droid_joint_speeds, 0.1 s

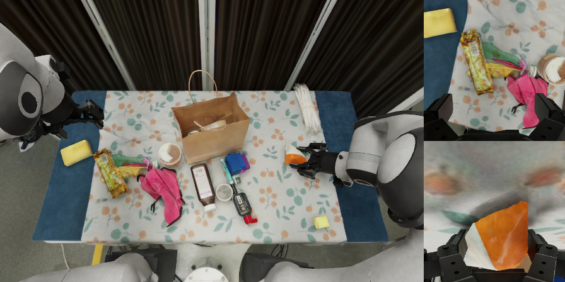R joints -21 21 -6 -144 80 127 -26, 422 -306 20, 35 67 -65, -89 46 0, 59. L joints 11 -31 2 -145 1 113 -52, 366 336 311, -1 -1 -100, 34 -94 1, 85. Camera 115 -19 878, 38 3 -92, 5 -100 -1

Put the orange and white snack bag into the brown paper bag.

[0.00, 0.00, 0.00, 0.00, 0.00, 0.00, 0.00, 0.31, 0.03, 0.00, -0.03, 0.00, -0.02, 0.00, 0.01, 0.00]
